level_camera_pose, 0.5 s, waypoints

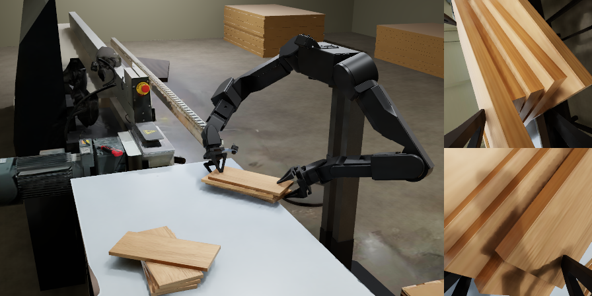R -16 794 1889, 20 79 -58, 27 -61 -75, 84. L 228 798 1745, -87 48 9, 48 88 -6, 61. Camera 835, 0 34 94, 100 0 0
R496699722520579442527439425084 L557700686413548509548588494061

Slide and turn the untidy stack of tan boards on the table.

R494699724521579443527439425083 L558699682416553508553585494060
